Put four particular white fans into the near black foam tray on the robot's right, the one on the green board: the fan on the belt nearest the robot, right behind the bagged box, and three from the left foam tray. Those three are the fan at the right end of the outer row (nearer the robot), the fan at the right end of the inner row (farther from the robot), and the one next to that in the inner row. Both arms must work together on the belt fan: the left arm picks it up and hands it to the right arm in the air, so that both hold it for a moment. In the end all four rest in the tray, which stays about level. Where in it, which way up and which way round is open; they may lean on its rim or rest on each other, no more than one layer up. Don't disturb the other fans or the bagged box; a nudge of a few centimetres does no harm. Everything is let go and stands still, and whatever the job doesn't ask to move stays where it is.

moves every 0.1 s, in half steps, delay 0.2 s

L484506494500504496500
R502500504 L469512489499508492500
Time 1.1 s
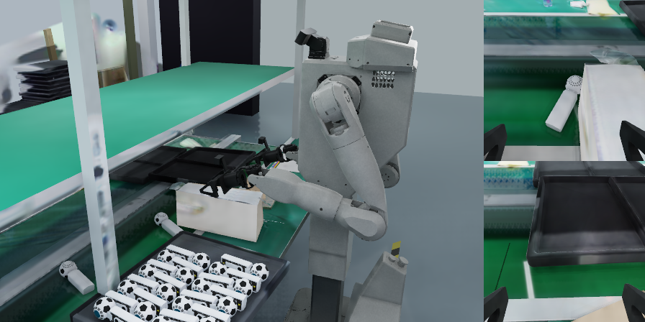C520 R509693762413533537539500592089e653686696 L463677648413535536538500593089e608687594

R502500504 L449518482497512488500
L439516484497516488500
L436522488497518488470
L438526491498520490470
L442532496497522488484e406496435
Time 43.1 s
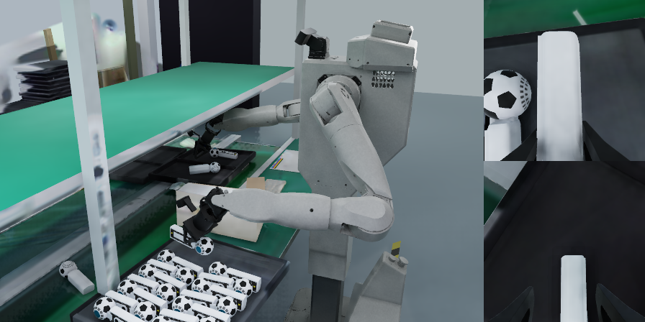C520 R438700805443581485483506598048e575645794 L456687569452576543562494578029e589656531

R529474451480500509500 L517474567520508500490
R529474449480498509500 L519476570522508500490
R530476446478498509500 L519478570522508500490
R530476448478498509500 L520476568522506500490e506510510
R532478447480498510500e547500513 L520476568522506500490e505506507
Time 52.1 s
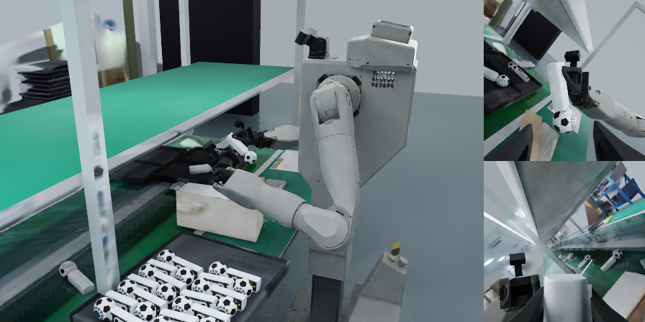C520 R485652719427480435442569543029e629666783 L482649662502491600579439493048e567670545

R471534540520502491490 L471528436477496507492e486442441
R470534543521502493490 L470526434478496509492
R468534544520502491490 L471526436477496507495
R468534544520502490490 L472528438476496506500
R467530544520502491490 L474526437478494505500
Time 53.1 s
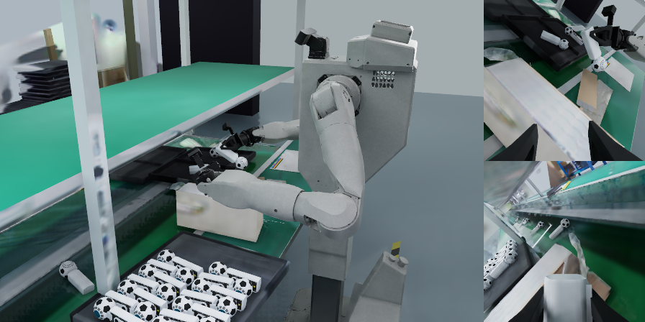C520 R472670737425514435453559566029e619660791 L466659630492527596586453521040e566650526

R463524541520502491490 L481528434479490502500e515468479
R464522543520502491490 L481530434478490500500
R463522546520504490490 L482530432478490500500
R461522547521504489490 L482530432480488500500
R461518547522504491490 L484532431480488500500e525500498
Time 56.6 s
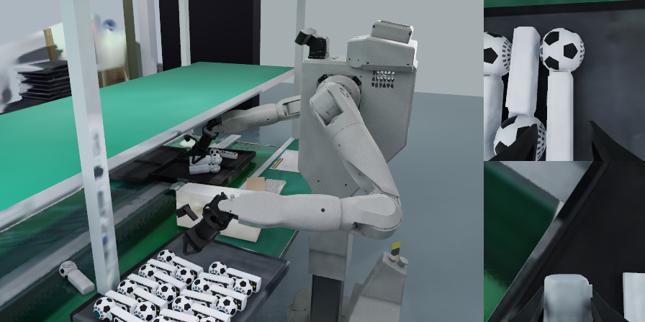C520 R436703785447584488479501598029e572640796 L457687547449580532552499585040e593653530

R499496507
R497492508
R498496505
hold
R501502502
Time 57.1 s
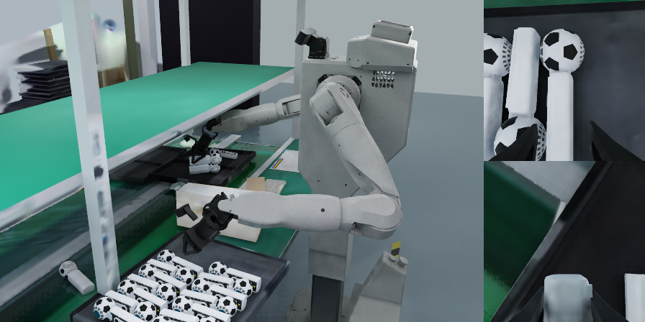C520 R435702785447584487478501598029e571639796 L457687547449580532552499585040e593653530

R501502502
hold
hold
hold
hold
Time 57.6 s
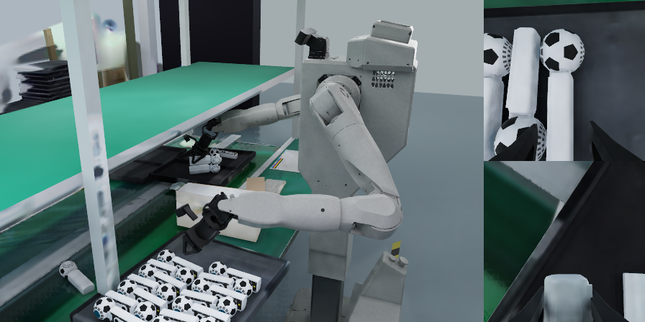C520 R435703785447584488479501598029e571639796 L457687547449580532552499585040e592653530

hold
R500516500 L493512503496500495500
R501532502503500501490 L486522508494502490500
R503550501 L478534514491504489500
R505560496 L471536514489504489500
R506564489 L472538512492502492500
R505558491 L475534513496502495500
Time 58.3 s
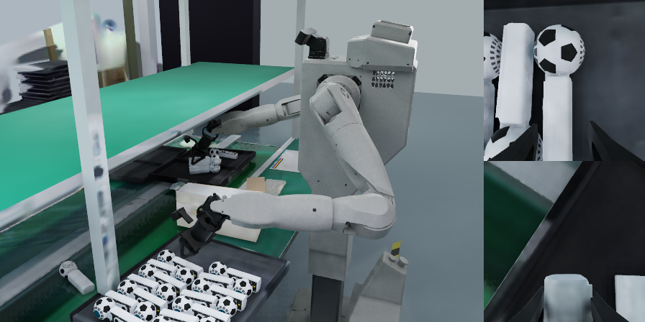C520 R435708788445583490480498598029e571640795 L454694549456585529553499585040e587652528

R503546492e490504491 L476530510
R500536496e491500493 L480532509
R495510498 L482528508
R493498499 L483524507
R497496497 L489512505
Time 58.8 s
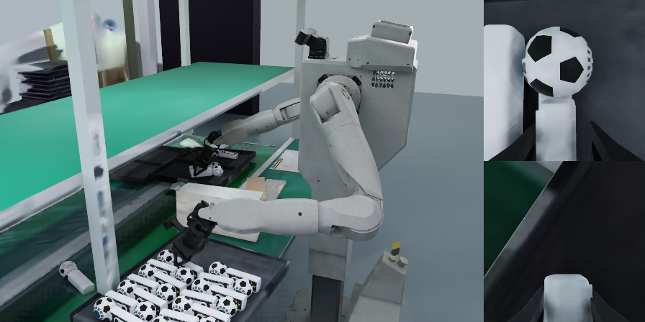C520 R437720787447584490480499598029e569643793 L449702552459587528554498584040e580654529

R497498497 L494502502
R498498496500500500521 L497500499498500501460
R498498496500500500521 L499500498498500501460
R498500496500498500519 L500498500500502500472
R501504497 L500500500500502500472
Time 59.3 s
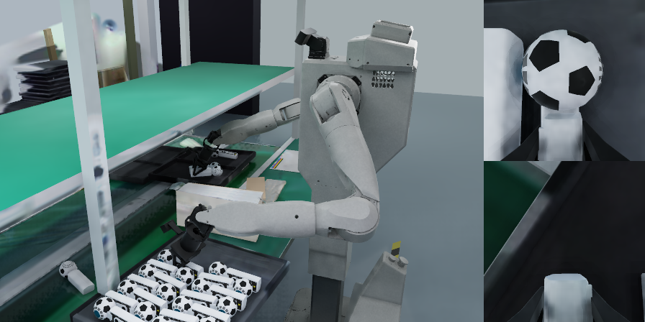C520 R436719787446584490480499598046e569643793 L447704553458586528554499584029e578655529

L500500500498500501472
hold
hold
R506490500 L504482500503500503490
R509474501 L507462497505500507490
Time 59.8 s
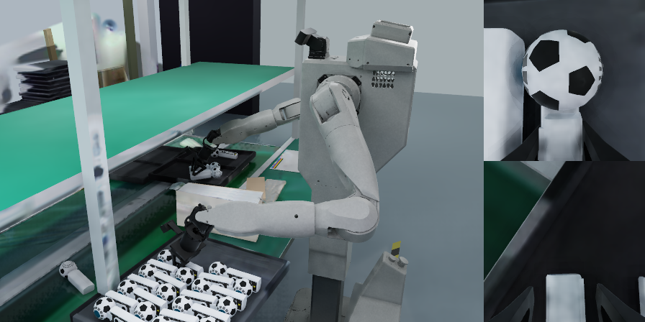C520 R435719787446583490479499598048e569642793 L447704553458587527554499584029e579655529

R516458502 L512442493507500512490
R518448512 L515436494510500513490
R520442516499502503500 L521444515513504510490e532494499
R522442510 L523452534514506507490e527498502
R528454490491502504500e535474531 L524466553517508504490
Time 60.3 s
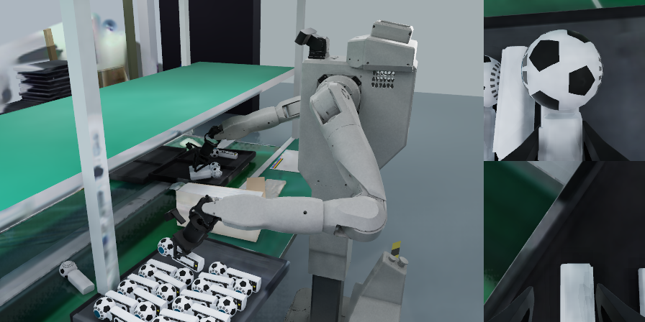C520 R438710786446583488478500598048e574640797 L449690552451581533554499584029e584655530

R530464474483502507500e540478529 L520474563518508501490
R531468470480500509500 L518480568520508500490
R534476468480500509500 L515478567518508501490
R538486462477500507500 L516478569520510500490
R539490460477500507500 L518478568520510500490
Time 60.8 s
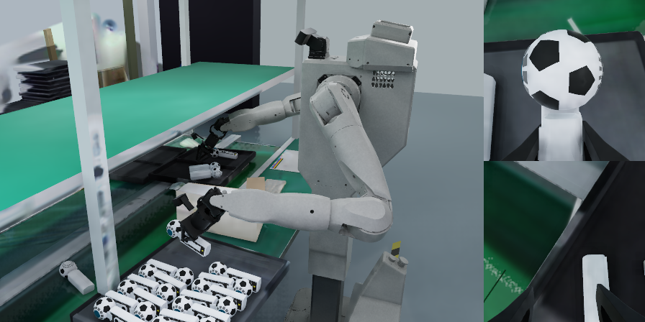C520 R444698779440577477478512597048e582636802 L454684567453574548561488579029e588656532

R539490460479500507500 L517478567520508502490
R541490459479498507500 L518478568520508502490e508508510
R539488460480498509500 L519480570520508500490e507504506
R538486462480500509500 L520480568518508501490
R540488461480498509511 L519480566518508501490
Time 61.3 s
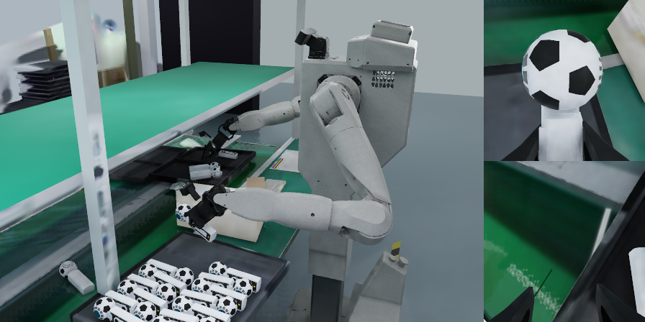C520 R452693768435566462475529592048e593638805 L459679585457564564566474570029e589660536

R541490459480498509511 L519480566520508502490e504508509
R542490461480498509506 L518478568520508502490e502504504
R542488461480498509500 L520478568520510500490
R542488461482498508500 L521480565518510501490
R542488461482498508500 L519478566520508500490
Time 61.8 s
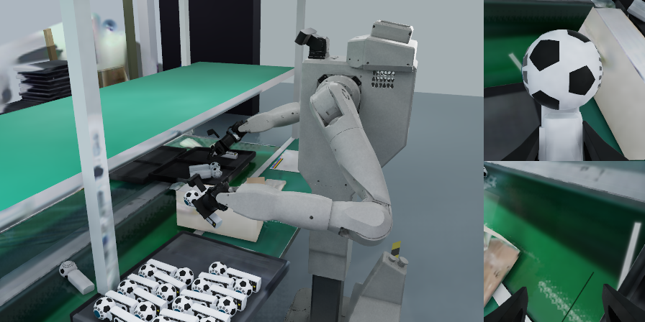C520 R461688757430551450470543585058e602638806 L464675601462552577571464560029e590662538

R542488461482496508500 L520476569522508501490e500506504
R540490461482496508500 L520476569522508501490e497498497
R541488463482498508500 L521478565518510501490
R542488461482498508500 L521478565519508499490
R544488460483498507500e537510495 L519474566522508500490
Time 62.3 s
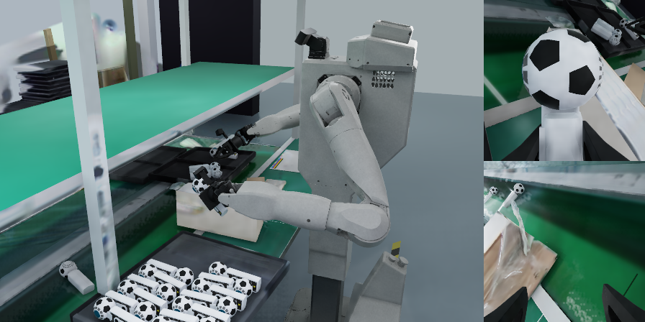C520 R470683747428536441464554576058e611639806 L470671618469538587576455547029e590665540

R543490463483498507500e536510493 L520474568522508500490e492502501
R546492459481496506500 L521474565520508500490e488496492
R547496461483496505500 L523476564517508499490
R545492462483498507500 L522476562519508499490
R545488462483498507500 L520474568522508500490e488514514
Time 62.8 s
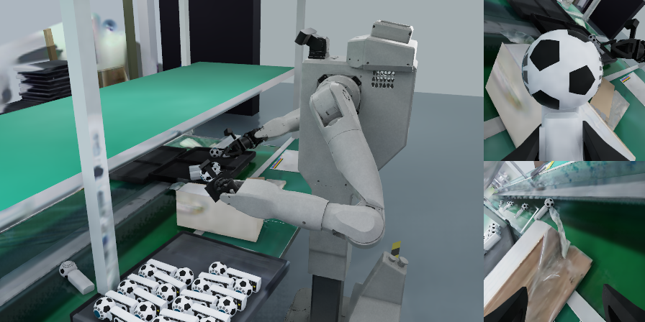C520 R479678737427520435457561566058e618640806 L475666634475524594578447534029e588667542

R545488462483496507500 L521472565522508500490e484510509
R544488464485496506500 L520472563519508499490
R544488464485498506500 L520470563519506499490
R544486464483498507500 L518468564521506498490
R547488461483498507500 L524470568523508497490e485522526
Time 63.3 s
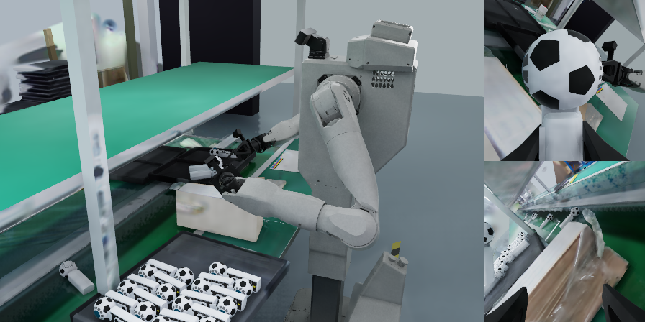C520 R489673727428505431450566556058e624640805 L480662651482508598578440520029e585671547

R547488461485498506500e530512489 L521468565523508497490e482520525
R545488464485496506500e530512488 L519470561518508497490
R547490463485496506500 L519468561518506497490
R547490463485498506500 L520466563522506495490
R545484464485498506500 L523468564522508495490
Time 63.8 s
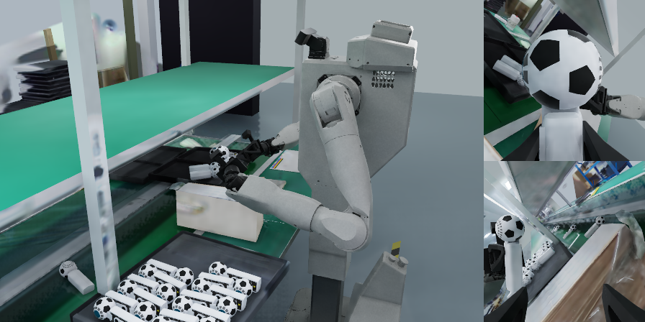C520 R499669719430490430444569546058e630642803 L487657667488493599576435504029e583677555

R548488465484498504500 L520468563519508494490
R547486467485498506500 L519466561519506494490
R545486468487498505500 L518466559519506494490e489524546
R541488470489498505500 L519470555517506493490e487520542
R535488475489498505500 L515474546513506495490
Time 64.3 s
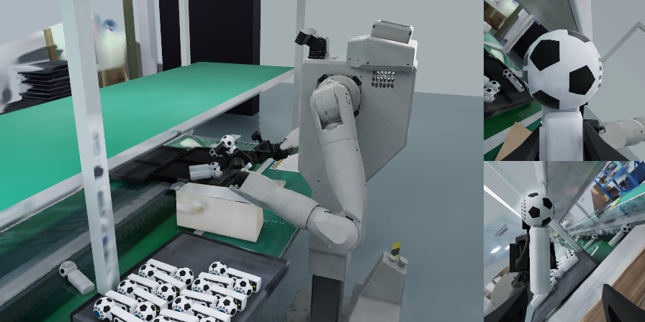C520 R510664710432476431438570536058e635643802 L493650684494477597571431488029e582684566

R528492479493498503500 L510476535511504495490
R524494484494500500500 L508480529511504495490
R521494487494500502500 L509484527509504496490
R517496489 L507486521507504497490
R511500491496498502500 L504488516506502498490
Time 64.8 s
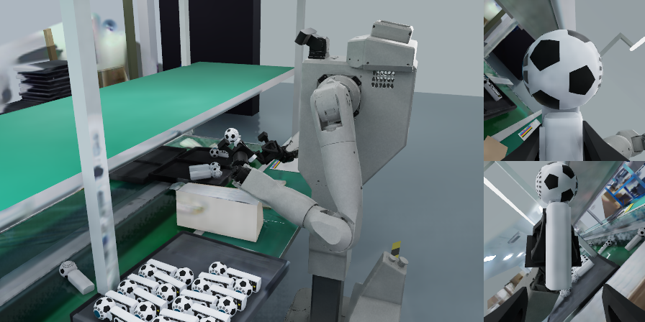C520 R516660705434469432436570530058e637644800 L497647693497470595567429479029e581687574

R510498494e510508492 L504488514
R510498494 L504490516506502498490
R511502491497500499500 L506488515506502498490
R513500490496500500500 L506488515506502498490e492504508
R507500495 L504490509e492502501
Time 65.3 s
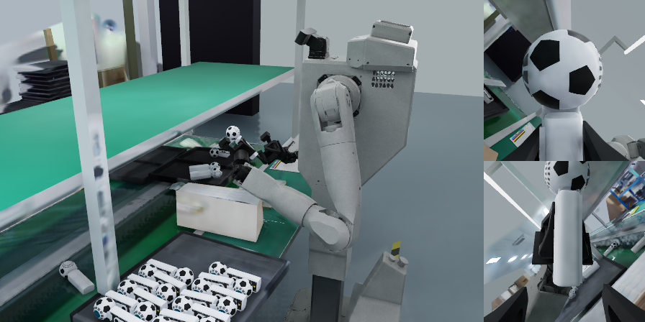C520 R519660703435467432434570529058e639644800 L498645696498467594566429476029e580689577

R505502496 L501492502
L497496499
L497496499
L497494499
L497494499
L498496501
hold
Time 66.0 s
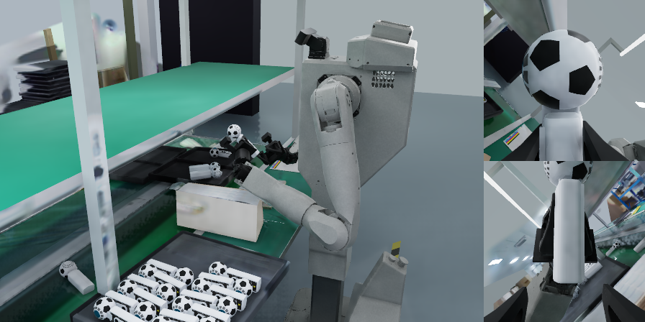C520 R520660703435466433435570528058e639645799 L499644698498465594565428474029e580689578

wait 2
R489494489
R481488480
R470482469
R464478465
R461478464500498500500
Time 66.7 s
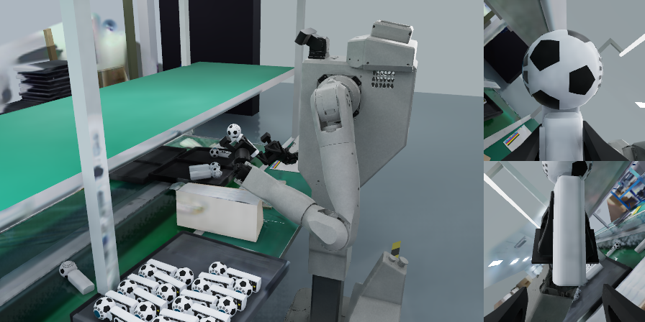C520 R517658699434466433435571528058e637648797 L499644698498465594565429474029e580689578

R463476463
R470480469
R475482476
R486492486500498500460
R494496496500498500460
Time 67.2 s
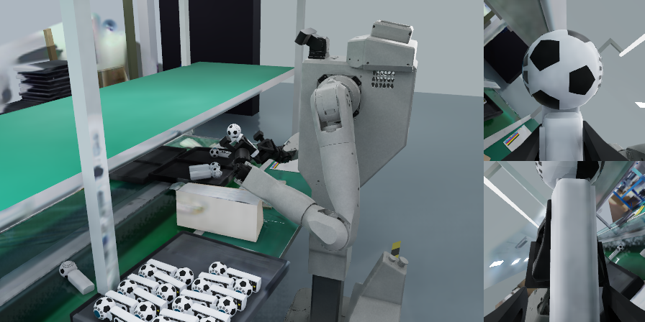C520 R509654691435465432435571527058e631655794 L499644698498465594565429474029e580689578

R496500502500500500460
R500498500501500502472 L498504501
R500498500501500502472
R500500500501498502472
hold
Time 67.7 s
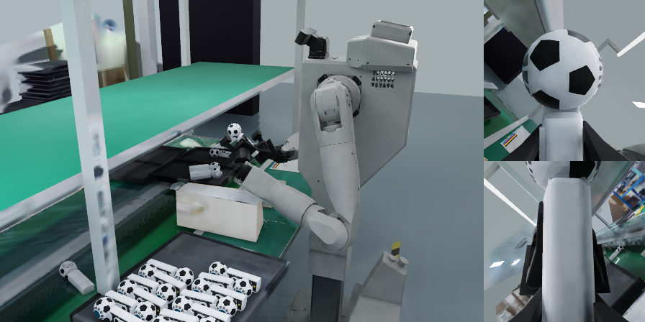C520 R508654691435466433435572526029e629657793 L499643698499464593565429473029e580689578

hold
L500502500500500500521
L499500498500500500521
L500500500500500500518
R497498503
R497500503
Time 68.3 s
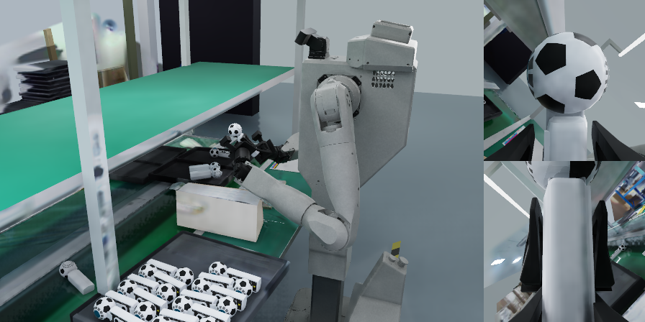C520 R509654690436466431434571526029e629656793 L499643698498464593565429474047e580689578

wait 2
R504500520 L493500483
R512500538501502497490 L488500466
R512508560506502498490 L479504450496498502500
R510516570509502496490e537454526 L481508445493496503500
R497524571514504492490e529458523 L485506443489494505500
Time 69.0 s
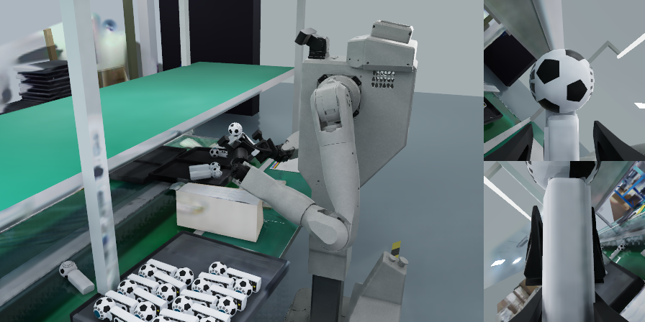C520 R510654697435466432435571527029e631652796 L496643692498464593567430475047e579688575

R489532567515504489490 L488504444490492506500
R486534564518504490490 L491504454488490507540
R480530567518504492490 L493506462486488508540
R476524571518504492490 L493504464487486510527
R477524570518504490490 L493502464487488510508
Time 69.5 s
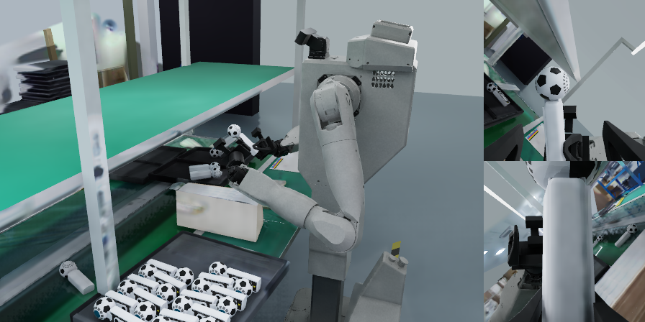C520 R507661713431480430441571538029e636642802 L491643679492473596572432487081e581683565

R479524569518506490490 L493504464486488508500
R479524569518506490490 L492504464486488508500
R477524570518506490490 L492504464486488508500
R477524570517506493490e505484507 L492506464486488508500
R477522570517506493490e504488505 L493504464487486510500
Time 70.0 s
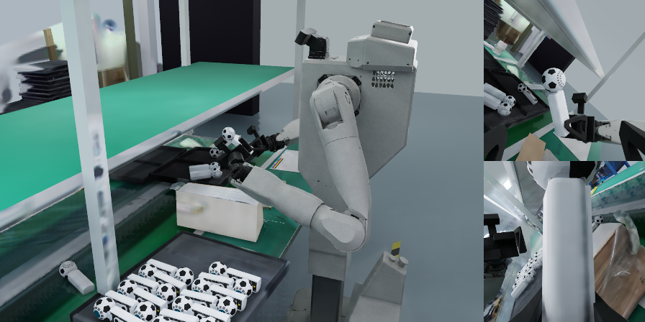C520 R502667729428497431448569550029e637634806 L488643670482483597578438503089e585679558

R481528569518506490490 L493504464487486510500
R487534566517504489490 L494504466486488508500
R483528568518506490490 L492504464486488508500
R478520572516506491490 L494502470490490506500
R478518572516506491490 L496504476492492506500
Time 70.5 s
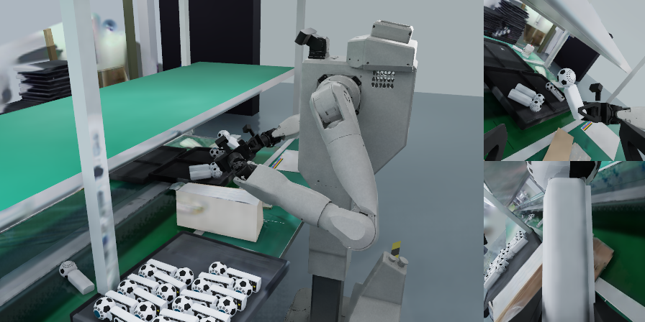C520 R497674746426512434456565562029e637630808 L485644660472493596582446520089e589675553

R480518571518506492490 L499504487495496504500
R480520571518508490490 L500502496
R480518571516508491490
R480518571516506491490
R481520573518506490490
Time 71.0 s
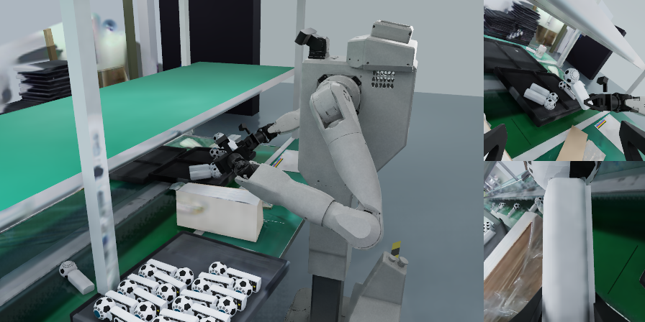C520 R493679763424528441465559573029e635628809 L484644657468495595582449525089e591673551

R479518574518508490490e493508499
R480516571516508491490e492512497
R483522568514508492490
R488532564514508488490
R485528567515508489490
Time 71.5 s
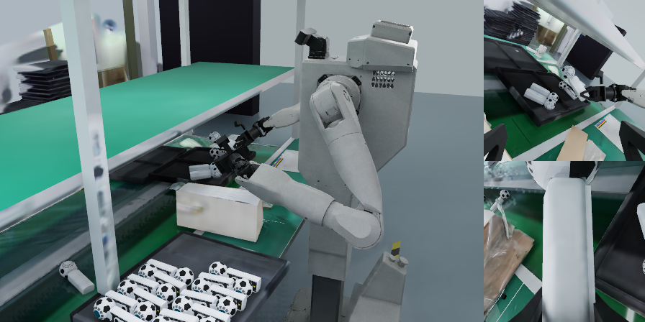C520 R488683782423542451474550583029e633628809 L484644657468495595583449525089e591673551

R480516571516508491490
R478512572516510491490
R480514571516510491490
R482518571515508489490
R482518571515510489490
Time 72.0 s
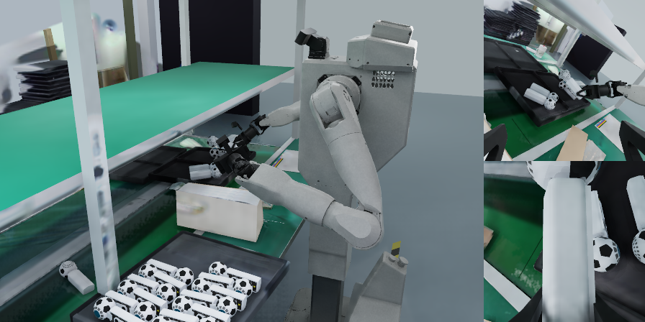C520 R485690799426556463485540591029e629630810 L484644657468495595583449525089e591673551

R482516571516510491490
R482514571516510491490
R482516571515510489490e474522494
R483516572515510489490e471522493
R483518568515510489490
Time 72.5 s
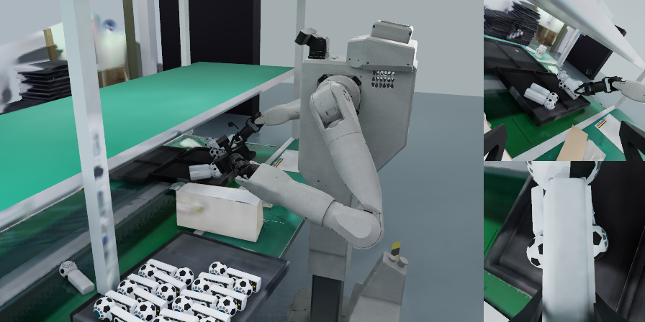C520 R481695816430568477496528596029e623632809 L484644657468495595583449525089e591673551

R486518569517512489490
R484514572517512489490
R486512569515510489490
R485508567516510491490
R486506560512510493490
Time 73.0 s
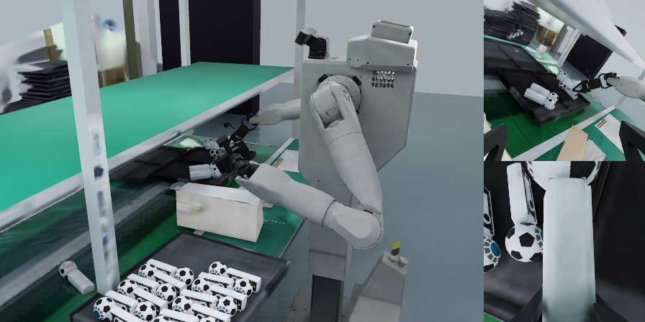C520 R479701834437577493507514599029e615635808 L484644657468495595583449525089e591673551

R489506546510508494490
R491506536508506494490
R493504531507506497490
R493502525506504498490
R496502521506504498490
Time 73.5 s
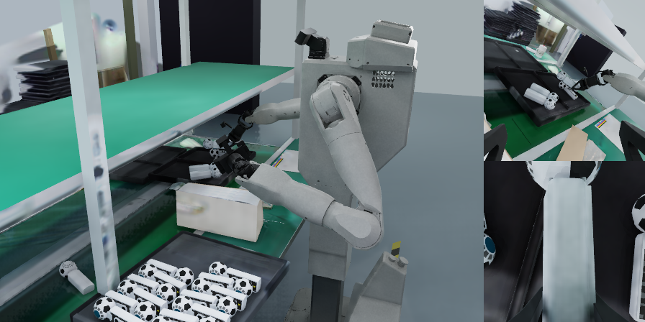C520 R477703845441581504513505599029e609636808 L484644657468495595583449525089e591673551

R497502519505504496490
R496502517505504496490e489488505
R496500517506502498490e490486506
R493492520504502500490
R496492521
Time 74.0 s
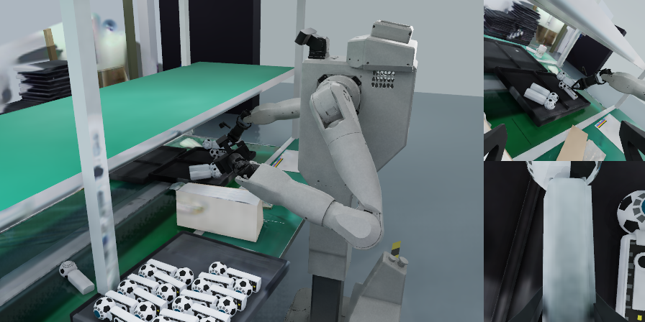C520 R476705848444583508515501599029e606636808 L484644657468495595583449525089e591673551

R497494514
R500498504
hold
hold
R501518502
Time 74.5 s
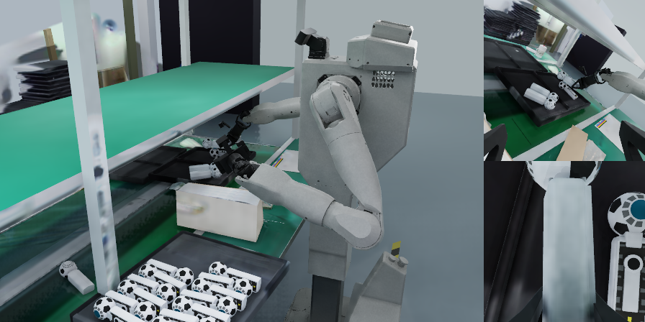C520 R476704851444582510517500599029e605636807 L484644657468495595583449525089e591673551

R501536502
R502560499
R500570496499502498490
R502572490
R501564493
R501550497
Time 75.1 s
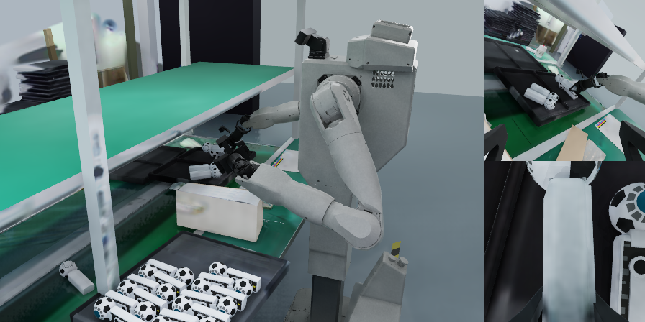C520 R476715852444582511518499598029e602639805 L484644657468495595583449525089e591673551

R500538500
R500520500
R500508500
R503504501502500499521
R503502501502500499521
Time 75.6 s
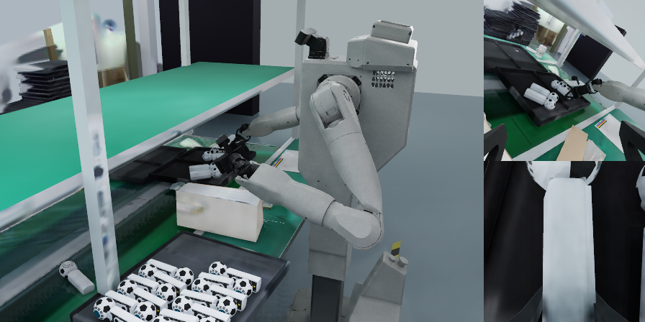C520 R475723850444582510518500598029e599643803 L484644657468495595583449525089e591673551

R503502501500500500519
R505504502
R503502503
hold
hold
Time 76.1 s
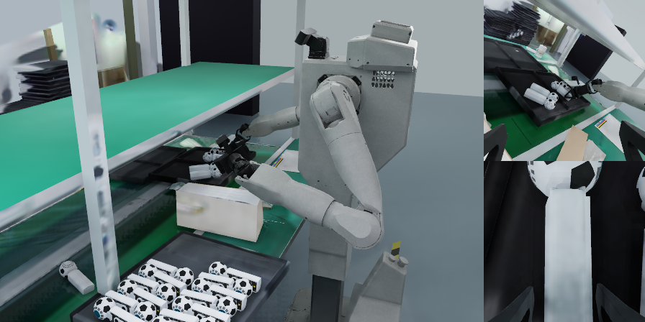C520 R475723851444582511518499598048e601642804 L484644657468495595583449525089e591673551

R508484499
R512464497
R522444500
R529438501501500502500
R540442498503500507500
R550448496504500509500
R562462492503500512540
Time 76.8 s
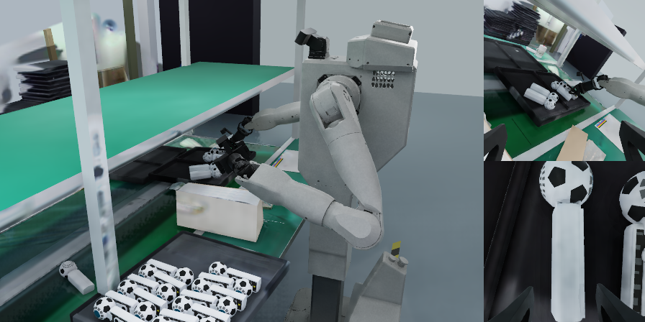C520 R479709850441580511517499598048e610637807 L484644657468495595583449525089e591673551

R566466492502500516540
R571474488503500518528
R574476491503500518509
R573476489504500520500
R570474492506500519500
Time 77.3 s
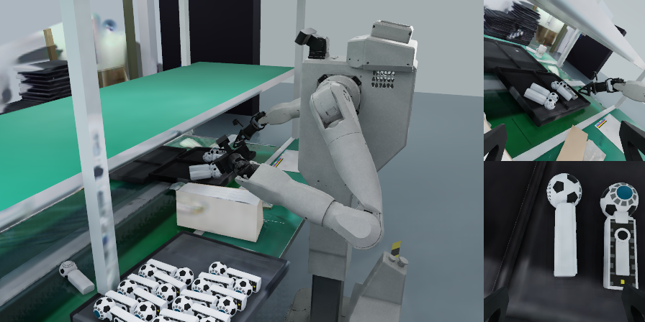C520 R492698847428568513517500598089e629625811 L484644657468495595583449525089e591673551

R560480492504500514500
R548486495502500510500
R525494498
R509502496
R501504497
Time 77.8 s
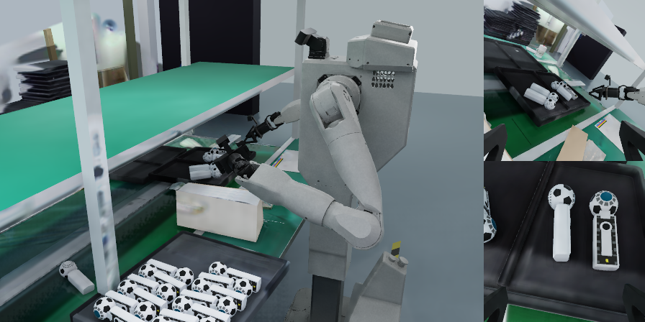C520 R504691847419557515517498598089e641613812 L484644657468495595583449525089e591673551

R500506496
R500506496
R500504496
hold
hold
hold
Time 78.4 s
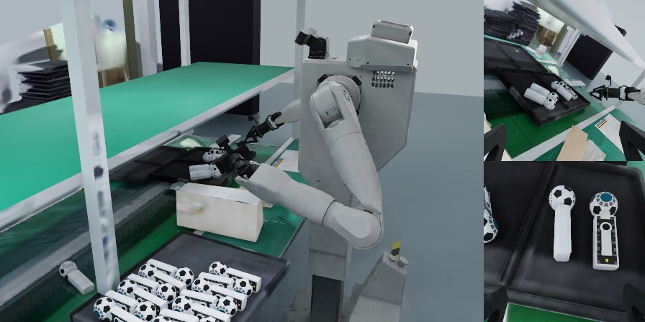C520 R504692846419557515517499598089e642612812 L484644657468495595583449525089e591673551

hold
hold
hold
hold
hold
